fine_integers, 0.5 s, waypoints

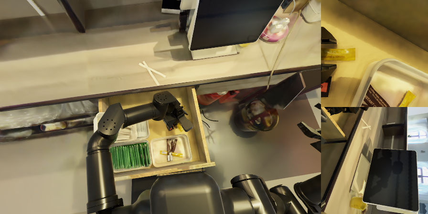R 260 -530 204, 82 50 -26, 52 -85 -1, 105. L 331 -98 -175, -34 -15 -93, -40 92 0, 33. Camera 202 32 772, 26 -4 -96, -15 -99 0
25980,-52951,20401,-21786,-6017,-16633,10460,33140,-9829,-17452,5600,-27064,1128,3273

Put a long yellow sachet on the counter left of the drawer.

26549,-52060,20417,-21609,-6846,-16566,6506,33052,-9908,-17502,5649,-27051,1060,1010
